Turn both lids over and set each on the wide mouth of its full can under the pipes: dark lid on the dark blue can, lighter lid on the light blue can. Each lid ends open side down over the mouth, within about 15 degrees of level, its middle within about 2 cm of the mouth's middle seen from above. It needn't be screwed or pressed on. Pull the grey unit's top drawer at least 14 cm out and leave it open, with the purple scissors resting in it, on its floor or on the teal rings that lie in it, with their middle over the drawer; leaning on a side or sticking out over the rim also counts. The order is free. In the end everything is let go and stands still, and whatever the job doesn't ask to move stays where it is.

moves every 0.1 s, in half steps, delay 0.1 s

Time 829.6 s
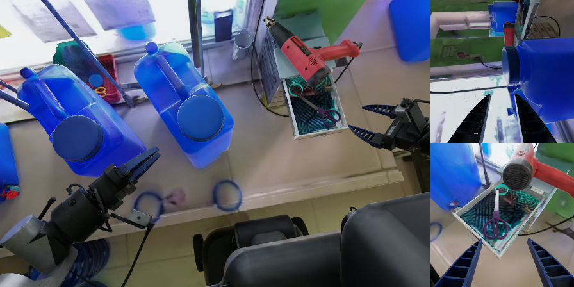C577 R603676312438559552564499577069e668597223 L467643280569517570488598488037e427582189

done
